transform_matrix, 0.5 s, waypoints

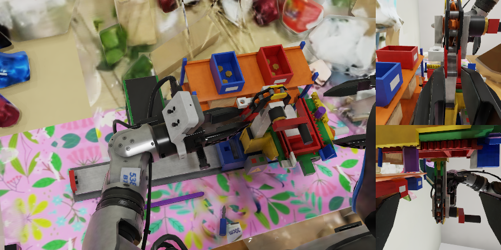R 241 -173 138, 24 90 -36, -97 26 0, 80. L 266 -17 156, 0 -99 12, -100 0 1, 16. Camera 20 194 715, 40 -21 -89, -28 -95 10
right matrix: -0.095 -0.965 0.243 0.241 -0.344 0.261 0.902 -0.173 -0.934 0.003 -0.357 0.138; gripper: 0.080
left matrix: 0.005 -1.000 0.004 0.266 0.123 -0.003 -0.992 -0.017 0.992 0.005 0.122 0.156; gripper: 0.016

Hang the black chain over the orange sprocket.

right matrix: -0.096 -0.965 0.244 0.241 -0.343 0.262 0.902 -0.173 -0.934 0.003 -0.356 0.138; gripper: 0.081
left matrix: 0.004 -1.000 -0.002 0.263 0.119 0.002 -0.993 -0.019 0.993 0.003 0.119 0.155; gripper: 0.000
